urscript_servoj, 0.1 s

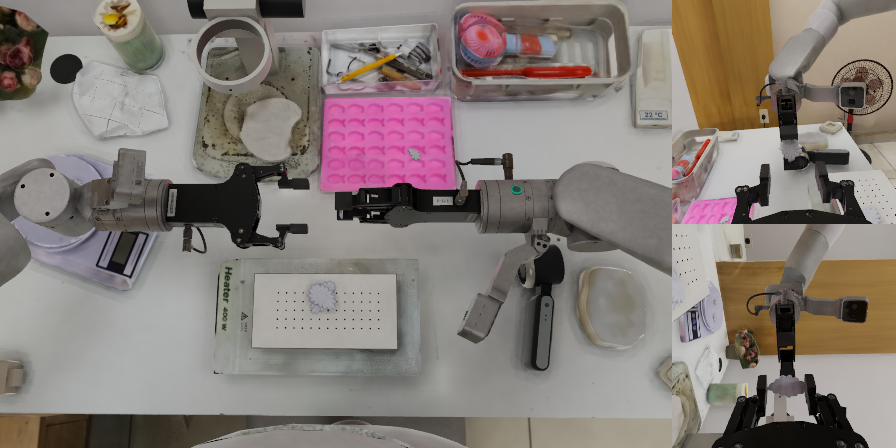R joints 74 60 -110 -105 -40 -33 -36, 322 -2 244, 1 100 -2, 1 2 100, 34. L joints -63 66 98 -100 -70 -32 -50, 322 59 246, -1 -100 0, -100 1 -2, 42. Camera 146 -9 878, 24 4 -97, 0 -100 -4
servoj([1.2856, 1.0510, -1.9181, -1.8288, -0.6947, -0.5721, -0.6246]) # right
rq_move(131) # right
servoj([-1.0929, 1.1442, 1.7143, -1.7479, -1.2303, -0.5507, -0.8805]) # left
rq_move(104) # left

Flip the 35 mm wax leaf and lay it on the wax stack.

servoj([1.2788, 1.0479, -1.9150, -1.8302, -0.7028, -0.5624, -0.6422]) # right
rq_move(155) # right
servoj([-1.0962, 1.1336, 1.7162, -1.7578, -1.2342, -0.5275, -0.8656]) # left
rq_move(106) # left
